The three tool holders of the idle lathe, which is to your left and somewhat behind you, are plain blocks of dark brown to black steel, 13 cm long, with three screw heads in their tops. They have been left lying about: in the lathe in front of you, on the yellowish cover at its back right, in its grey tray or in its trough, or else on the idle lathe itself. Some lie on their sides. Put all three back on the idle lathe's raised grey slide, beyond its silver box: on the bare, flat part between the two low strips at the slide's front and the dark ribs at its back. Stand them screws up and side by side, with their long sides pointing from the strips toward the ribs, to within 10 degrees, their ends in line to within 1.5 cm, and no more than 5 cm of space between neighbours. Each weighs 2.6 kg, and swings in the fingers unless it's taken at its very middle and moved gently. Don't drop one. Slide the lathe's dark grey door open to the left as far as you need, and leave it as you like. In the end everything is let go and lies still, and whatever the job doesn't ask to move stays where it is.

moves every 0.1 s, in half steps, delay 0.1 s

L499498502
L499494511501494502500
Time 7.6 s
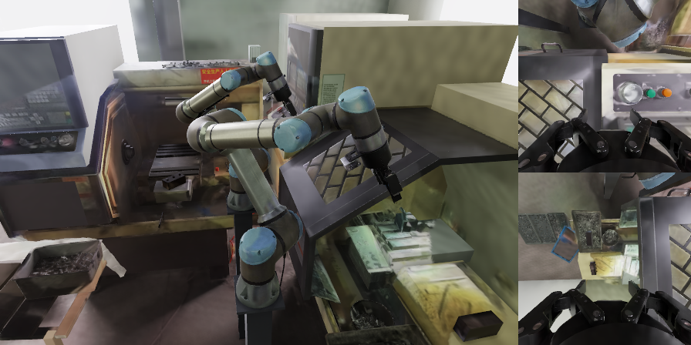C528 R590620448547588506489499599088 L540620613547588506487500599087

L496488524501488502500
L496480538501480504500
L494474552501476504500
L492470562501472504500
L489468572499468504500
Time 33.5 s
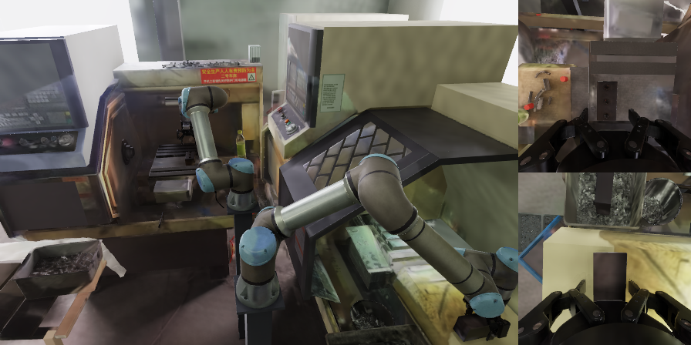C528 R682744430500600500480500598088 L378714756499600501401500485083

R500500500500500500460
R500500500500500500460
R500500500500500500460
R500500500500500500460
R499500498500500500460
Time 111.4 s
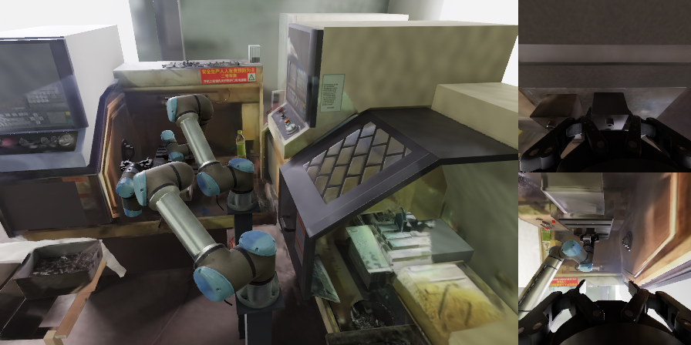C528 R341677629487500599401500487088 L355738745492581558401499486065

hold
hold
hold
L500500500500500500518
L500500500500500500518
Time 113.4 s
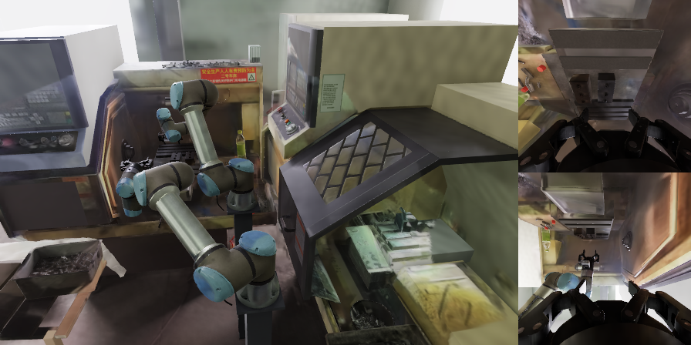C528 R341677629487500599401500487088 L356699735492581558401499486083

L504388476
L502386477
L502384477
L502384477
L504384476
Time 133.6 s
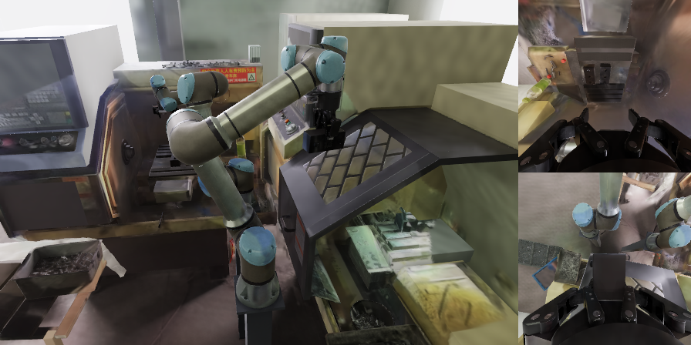C528 R550604503499600500467500594052 L357654726492581558401500486083

R498490509
R502494501
R502496499
R502496499
R502496499
R502496499
R502496499
R499496504501498498490
R492502515501492498490
R479508531501484498490
R465516547500476500490
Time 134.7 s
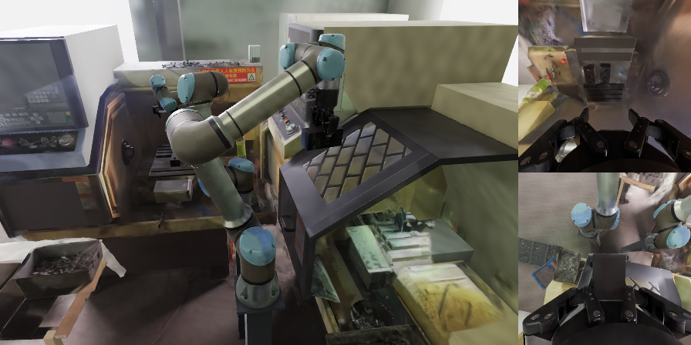C528 R548603506500600500464500593052 L357654726492581558401500486083

R451520561500470500490
R437528572502464499490
R420534578501458498490
R402540581501454498490
R383542580501448498490
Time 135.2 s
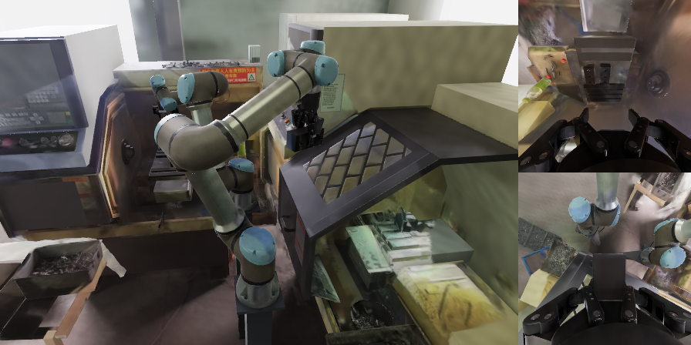C528 R534610520499600500441500581052 L357654726492581558401500486083

R369546574502446499490
R354548565502442499490
R340550553502440499490
R330552539501440498490
R323554522502440499490
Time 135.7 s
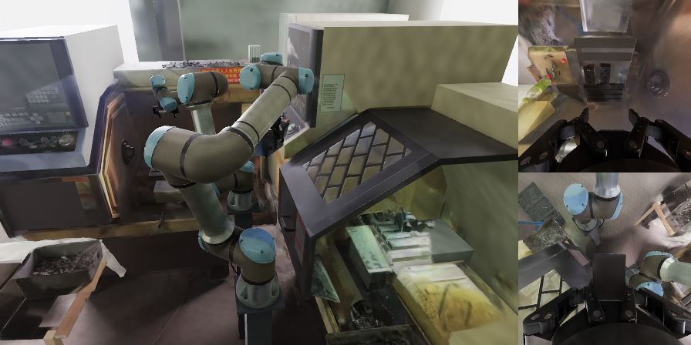C528 R503621535500600500412500547052 L357654726492581558401500486083

R322552504502440499490
R325552484500442500490
R331550468500442500490
R343550457502446499490
R356546446502450499490
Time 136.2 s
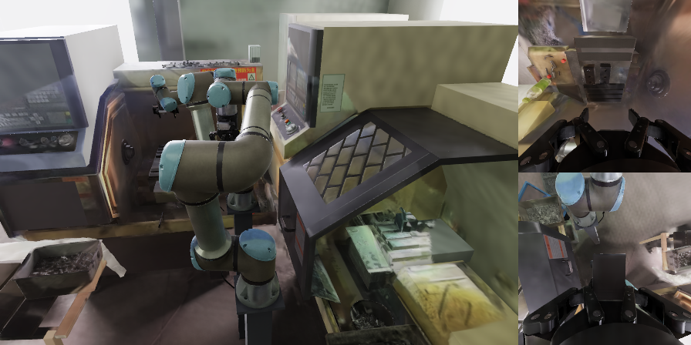C528 R463634533500600499400500503052 L357654726492581558401500486083

R371540440502454499490
R389534437502460499490
R409530442502464501490
R428524449502472501490
R450516462502480501490
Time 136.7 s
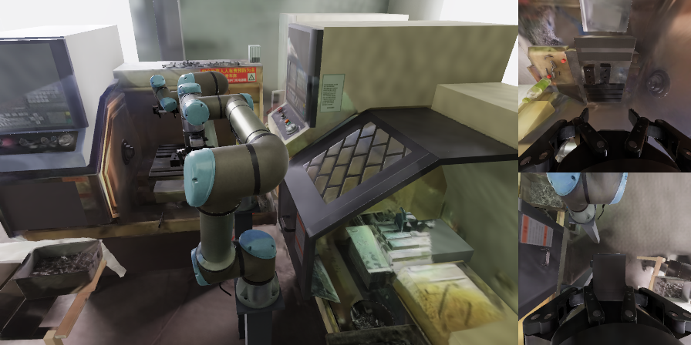C528 R437643519500600499405500470052 L357654726492581558401500486083

R468508476502488499490
R485500492
R496496499
R499494502
R499494502
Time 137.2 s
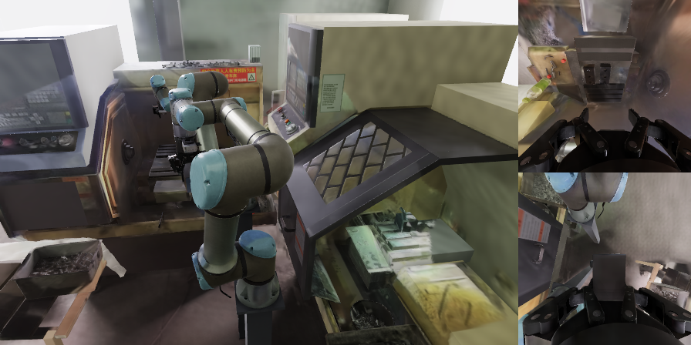C528 R432646515501600499407500463052 L357654726492581558401500486083

R499494502
R499494502
R499494502
R499494502
R499494502
R493496506
R488498510
R481502516
R478504519
R474506520502502501490
R472504520
R470504521502504501490
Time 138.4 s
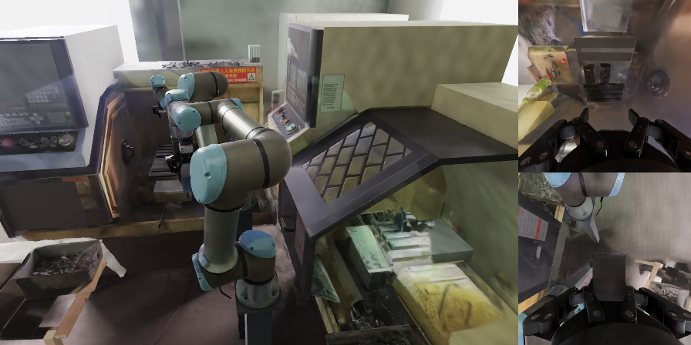C528 R428648517501600499407500464052 L357654726492581558401500486083

R472504520
R472506520
R473506522502502501490
R471506523
R472504520
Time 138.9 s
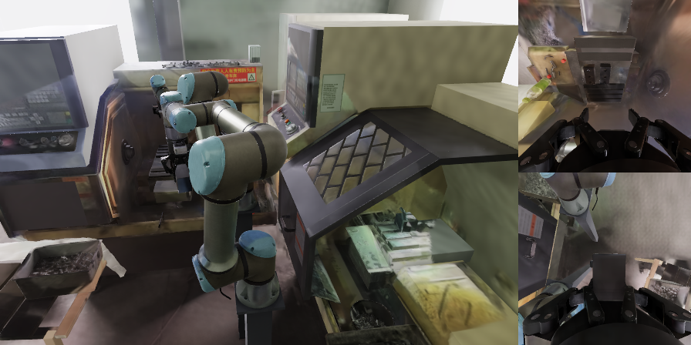C528 R422650521501600499406500465052 L357654726492581558401500486083

R472504520502502501490
R472504520
R470506521
R472504520502502501490
R472504520
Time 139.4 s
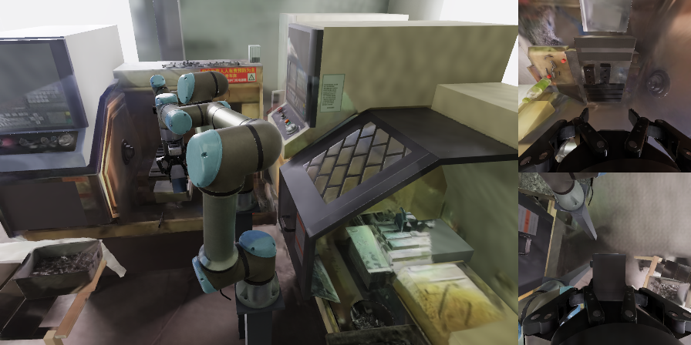C528 R417653525500600499406500467052 L357654726492581558401500486083

R472504520502504501490
R470506521
R470506521
R472506520502502501490
R472504520
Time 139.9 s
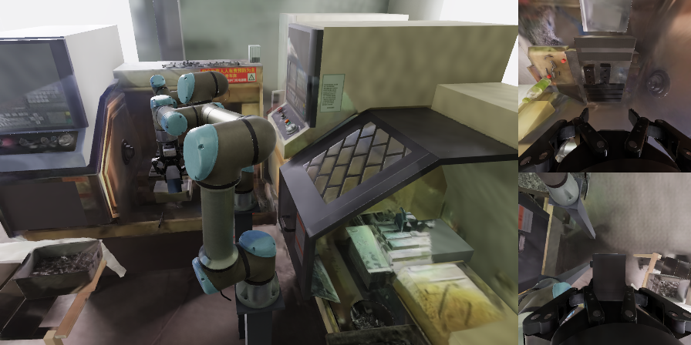C528 R411655529500600500405500469052 L357654726492581558401500486083

R472504520
R470504521502502501490
R470506521
R471504523
R473504522502502501490
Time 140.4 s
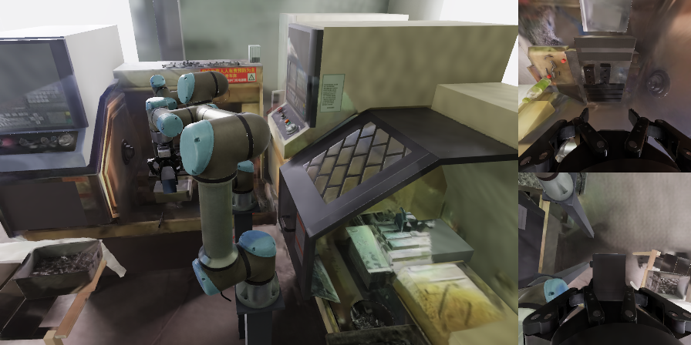C528 R405658532500600500405500470052 L357654726492581558401500486083

R472504520
R470506521502504501490
R470504521
R470504521
R472504520504502501490
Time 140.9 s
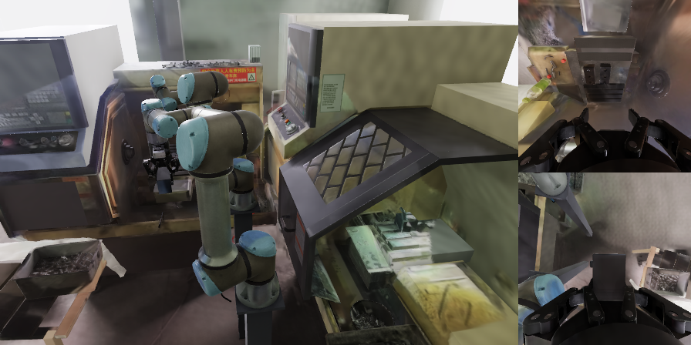C528 R400661536500600500404500472052 L357654726492581558401500486083

R470506521
R472506520
R470504521
R472504520502502501490
R470504521
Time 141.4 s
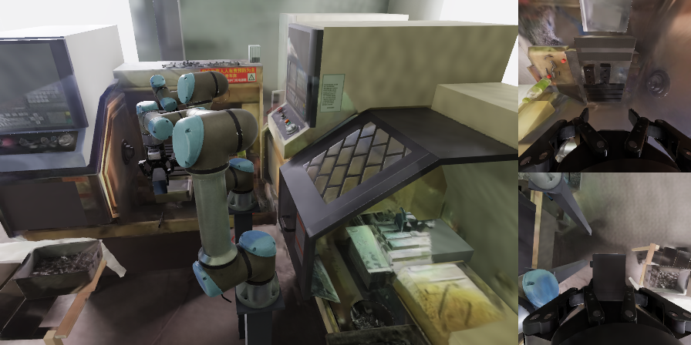C528 R394663540500600501404501473052 L357654726492581558401500486083

R472504520502504501490
R470504521
R470504521
R470504521
R471504523502502501490
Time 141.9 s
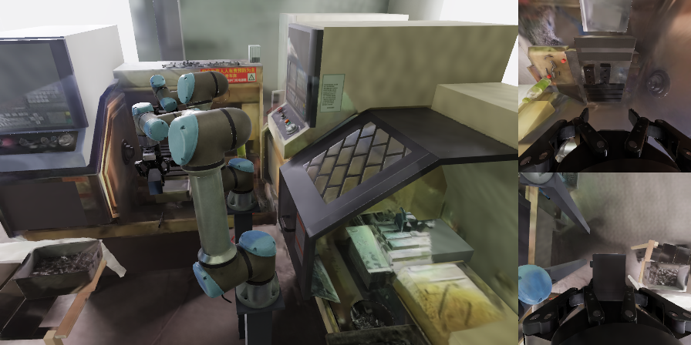C528 R388666544500600501403501475052 L357654726492581558401500486083

R470504521
R470504521502504501490
R470504521
R472504520
R470504521502502501490
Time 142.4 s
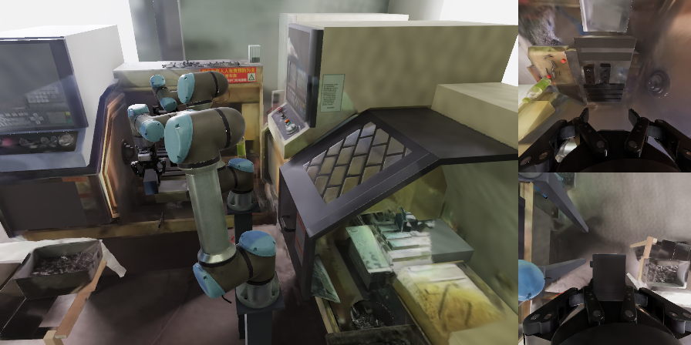C528 R383669548500600501403501477052 L357654726492581558401500486083

R470504521
R471504523
R472504520502502501490
R470504521
R470504521
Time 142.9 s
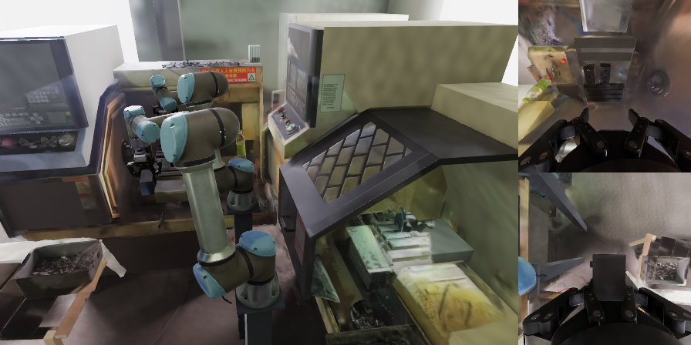C528 R377671551500600501402501478052 L357654726492581558401500486083

R470504521502502501490
R470504521
R470504521503504503490
R470504521
R470504521
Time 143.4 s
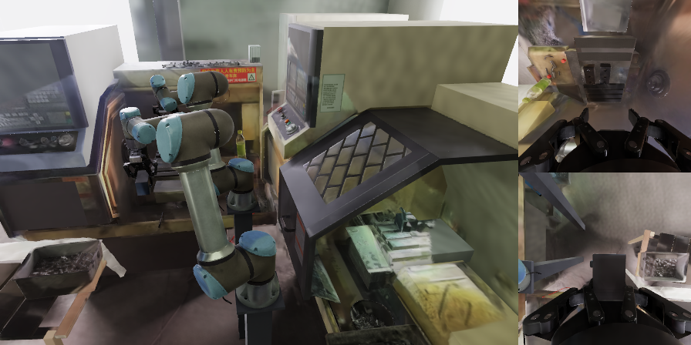C528 R371674555500600502402500480052 L357654726492581558401500486083

R470504519504502501490
R470504521
R470504519
R471502523
R470504519502502501490
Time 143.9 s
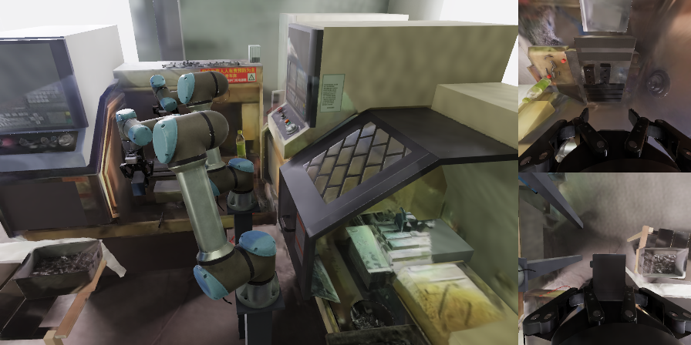C528 R366677559500600503402501481052 L357654726492581558401500486083

R472504520
R470504519505502503490
R470502521
R470502521505502503490
R470504521
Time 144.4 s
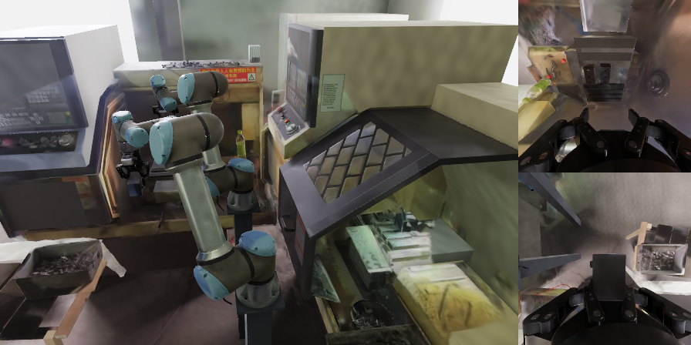C528 R360679563500600504402500482052 L357654726492581558401500486083

R472504520504502501490
R470504521
R470502521507502502490
R470504521505502503490
R470502521507502502490
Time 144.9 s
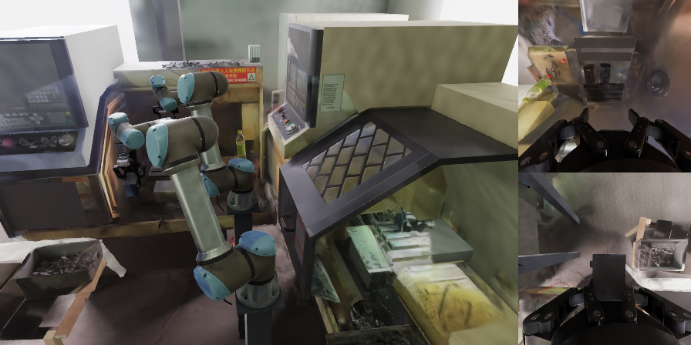C528 R354682567500600506401501484052 L357654726492581558401500486083

R469502523
R470502521507500502490
R470502521
R472504518505500503490
R469502521505502503490
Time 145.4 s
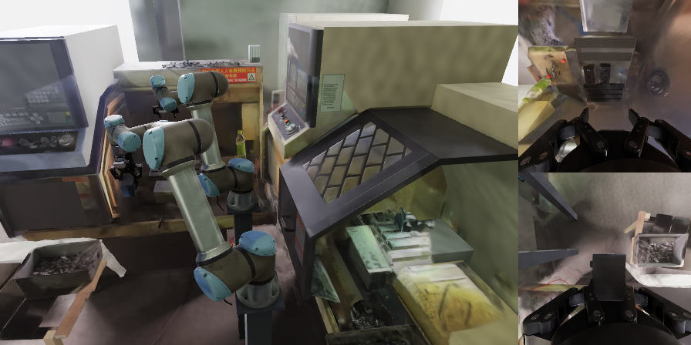C528 R349685570499600509401500484052 L357654726492581558401500486083

R470504521507502502490
R480498516506502500490
R481498514
R479496514504500501490
R479498514
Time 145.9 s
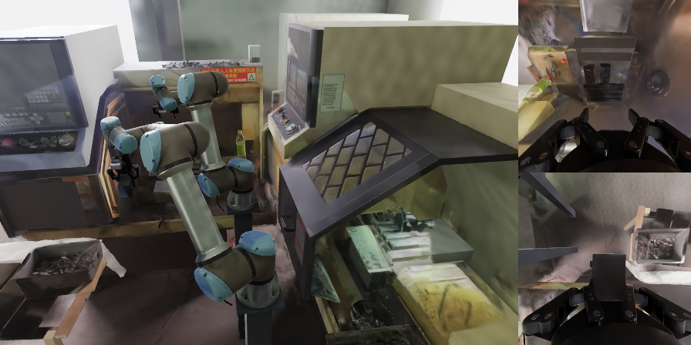C528 R344687574499599511401501485052 L357654726492581558401500486083

R481498514
R481496514505500503490
R479496514
R486496508
R486496510
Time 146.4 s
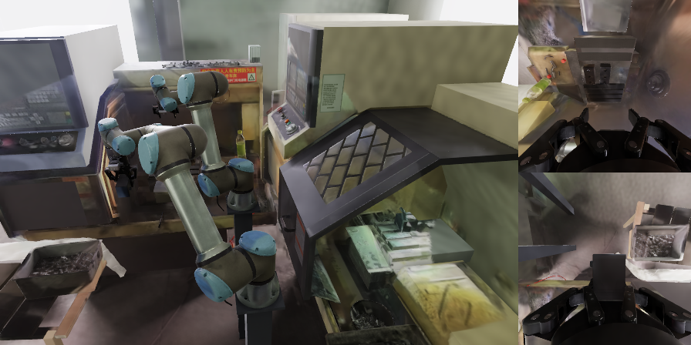C528 R341688576499599513401501485052 L357654726492581558401500486083

R486496510502502501490
R485494513
R486496510505502503490
R488494508
R488494508
